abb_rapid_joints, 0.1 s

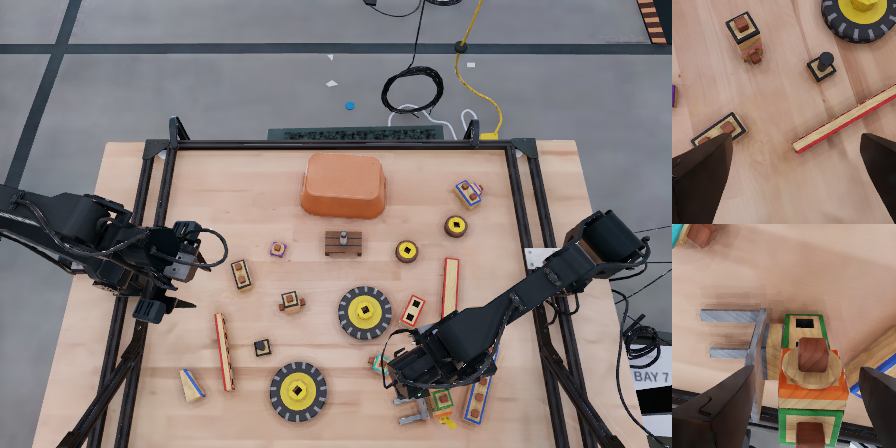R joints 31 104 74 -55 -14 108, -219 -185 91, -25 -5 -97, 24 -97 -1, 54. L joints -16 51 53 -64 0 0, -58 259 203, -13 -46 -88, -96 27 0, 66. Camera -298 -4 1021, 41 1 -91, 0 -100 -1
T_ROB_R: MoveAbsJ [31.2,104.3,74.4,-54.9,-14.0,107.9], vmax, fine, tool0;
T_ROB_R: g_MoveTo 53.6;
T_ROB_L: MoveAbsJ [-16.1,51.1,52.9,-63.5,-0.3,-0.5], vmax, fine, tool0;
T_ROB_L: g_MoveTo 65.8;

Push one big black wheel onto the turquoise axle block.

T_ROB_R: MoveAbsJ [30.0,102.2,79.1,-62.0,-13.2,104.8], vmax, fine, tool0;
T_ROB_R: g_MoveTo 53.5;
T_ROB_L: g_MoveTo 66.3;
